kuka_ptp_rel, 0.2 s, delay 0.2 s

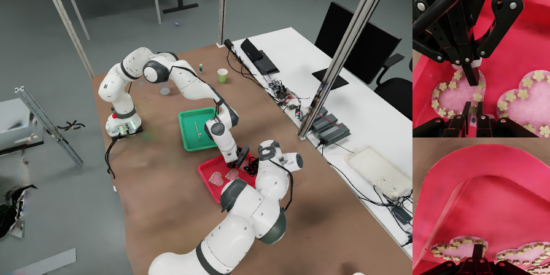R joints 15 54 16 -85 33 125 58, 525 -79 23, -38 52 -76, -80 -60 0, 0. L joints -33 49 -20 -94 54 152 -30, 498 -38 21, 34 -15 -93, -82 -52 -22, 11. Camera 48 -609 1196, 24 56 -79, 92 -40 0

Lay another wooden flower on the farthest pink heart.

R: GRIP(0.5)
L: PTP_REL {A1 0.25, A2 0.12, A3 -0.35, A4 0.14, A5 -0.44, A6 -0.31, A7 0.65}
L: GRIP(24.0)
